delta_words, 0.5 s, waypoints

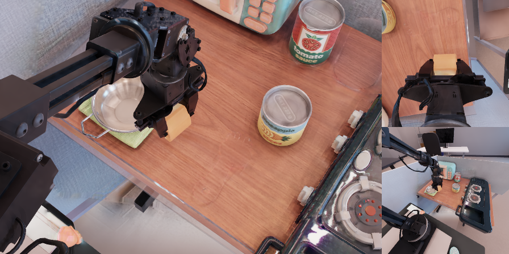R -24 518 293, -1 100 -2, -74 -2 -68, 37. Camera 611, 0 88 47, 100 0 0

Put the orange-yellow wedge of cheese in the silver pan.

R left 53 down 9 away 41 ccw 1 close 10
